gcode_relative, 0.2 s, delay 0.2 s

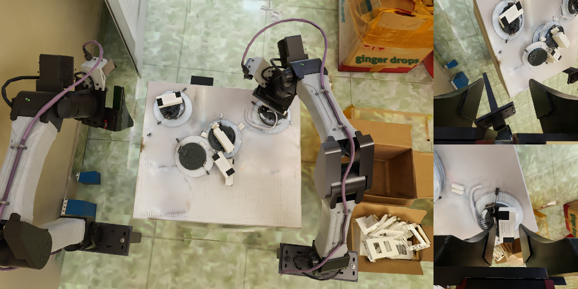R 432 -156 57, 12 33 -94, 93 -37 -1, 43. L 294 251 185, 39 -42 -82, -24 -91 35, 86. Camera 31 -28 1037, 25 3 -97, 11 -99 0

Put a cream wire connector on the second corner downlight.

T1 G91 G1 X-2.2 Y4.7 Z26.8 A0.0 B-0.9 C-0.7 S55.0
T2 G91 G1 X0.0 Y0.0 Z0.0 A0.0 B0.0 C0.0 S87.0
